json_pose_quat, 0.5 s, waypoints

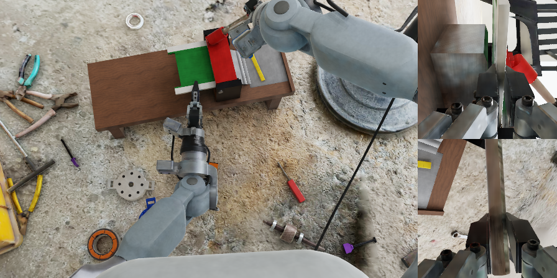R 682 -128 325, 61 8 -79, 64 55 54, 15. L 561 17 201, 100 -8 0, 0 1 100, 6. Camera 104 7 1197, 29 -2 -96, -5 -100 0
{"right": {"position": [0.682, -0.128, 0.325], "rotation": [0.266, 0.437, 0.839, 0.185], "gripper": 0.015}, "left": {"position": [0.561, 0.017, 0.201], "rotation": [0.521, 0.517, 0.482, 0.479], "gripper": 0.006}}

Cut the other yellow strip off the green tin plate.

{"right": {"rotation": [0.266, 0.437, 0.839, 0.184], "gripper": 0.000}, "left": {"position": [0.562, 0.000, 0.198], "rotation": [0.520, 0.520, 0.480, 0.478], "gripper": 0.000}}
